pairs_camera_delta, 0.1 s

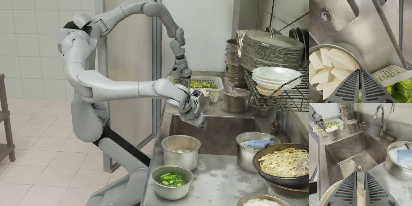R 208 103 1648, 36 38 85, 82 31 -48, 22. L 208 -74 2378, 21 86 47, -79 -14 60, 2. Camera 851, 0 -94 -34

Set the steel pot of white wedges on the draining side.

R: position x=+20 y=-34 z=+26 rotation rx=-1.1 ry=-1.8 rz=-0.6 grip=-6 | L: position x=+2 y=-14 z=-23 rotation rx=-0.9 ry=+2.1 rz=-0.2 grip=-2
